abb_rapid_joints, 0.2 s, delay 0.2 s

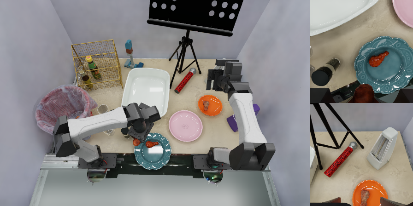R joints -1 73 71 -40 -1 0, 341 -308 230, 75 1 -67, 0 -100 -1, 74. L joints -67 85 73 -73 -4 -39, 80 83 142, 10 -5 -99, -46 -89 0, 35. Camera -169 -5 954, 49 1 -87, 1 -100 0
T_ROB_R: MoveAbsJ [-0.9,73.1,71.4,-40.2,-1.0,-0.1], vmax, fine, tool0;
T_ROB_R: g_MoveTo 74.0;
T_ROB_L: MoveAbsJ [-66.5,84.8,72.9,-73.1,-4.0,-38.8], vmax, fine, tool0;
T_ROB_L: g_MoveTo 35.4;

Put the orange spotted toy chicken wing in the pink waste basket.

T_ROB_L: MoveAbsJ [-55.7,72.6,73.0,-79.4,-8.6,-32.5], vmax, fine, tool0;
T_ROB_L: g_MoveTo 0.0;
